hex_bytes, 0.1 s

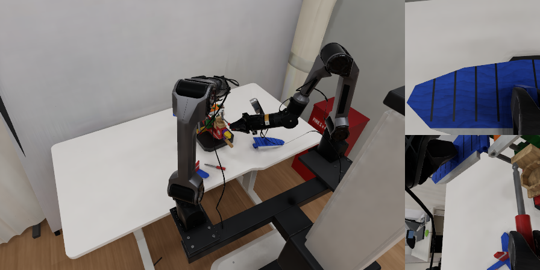R 127 665 764, -89 39 21, 44 86 25, 12. L -29 622 844, -42 76 50, 86 15 49, 8. Camera 840, 0 68 73, 100 0 0

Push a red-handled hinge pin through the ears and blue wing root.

800800800800800800FFF8008008007FD8067F0FFF
